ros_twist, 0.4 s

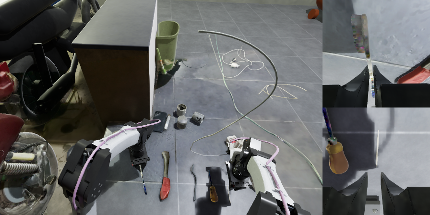R 203 -319 73, 12 0 -99, 0 -100 0, 19. L 276 81 50, -2 1 -100, 30 -95 -2, 6. Camera -44 -3 821, 68 0 -74, 3 -100 3

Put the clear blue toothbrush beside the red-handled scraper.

right_twist: {linear: {x: 0.000, y: 0.000, z: 0.000}, angular: {x: 0.00, y: 0.00, z: 0.00}}
right_gripper: {position: 0.019}
left_twist: {linear: {x: -0.002, y: -0.008, z: 0.000}, angular: {x: 0.00, y: -0.01, z: -0.01}}
left_gripper: {position: 0.000}
